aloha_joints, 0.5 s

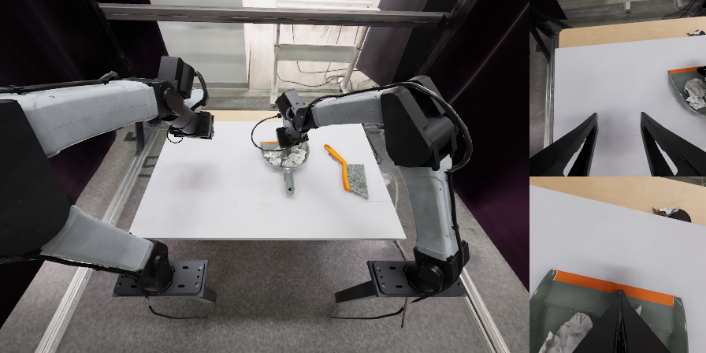R joints 35 132 96 -25 12 17, 466 -23 17, 50 11 -86, 26 -96 3, 1. L joints -10 85 61 -32 -3 -4, 375 250 143, 55 -5 -83, -9 -100 0, 57. Camera -83 65 553, 58 -1 -81, 0 -100 1
[-0.182, 1.489, 1.063, -0.559, -0.048, -0.074, 0.58, 0.613, 2.309, 1.673, -0.433, 0.202, 0.290, 0.01]

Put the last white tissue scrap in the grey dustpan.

[-0.182, 1.489, 1.064, -0.557, -0.048, -0.074, 0.59, 0.604, 2.251, 1.733, -0.539, 0.220, 0.285, 0.15]
